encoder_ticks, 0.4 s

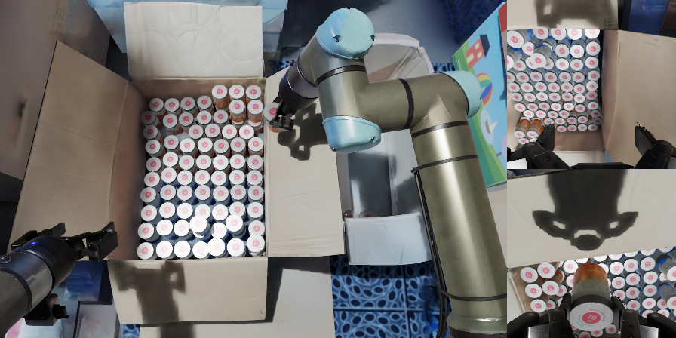R joints 100 -67 59 -89 -75 -69, 642 13 368, 5 27 -96, -99 16 -1, 47. L joints 73 -127 111 -102 -83 -15, 372 367 441, 48 -1 -88, -1 100 -1, 88. Camera 309 57 1073, 27 1 -96, 2 -100 -1
3189,1291,2720,1030,1189,1261,47,2876,608,3306,883,1109,1876,88

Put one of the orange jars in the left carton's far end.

3267,1298,2796,844,1163,1538,6,2876,608,3306,883,1109,1876,88
